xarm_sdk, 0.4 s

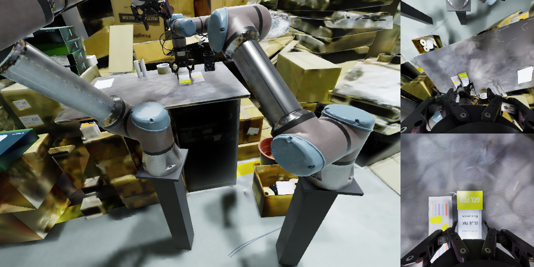R 594 320 795, 0 0 -100, -29 96 0, 68. L 370 341 1080, 46 0 -89, 2 100 0, 88. Camera -475 19 1159, 79 17 -58, 16 -98 -8
right.set_servo_cartesian([594.2, 319.9, 794.6, -179.8, -0.1, -163.4])
right.set_gripper_position(658)
left.set_servo_cartesian([370.2, 341.2, 1080.3, 179.8, 27.5, 179.1])
left.set_gripper_position(850)

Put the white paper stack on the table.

right.set_servo_cartesian([592.0, 314.2, 835.3, -179.8, -0.1, -162.5])
right.set_gripper_position(657)
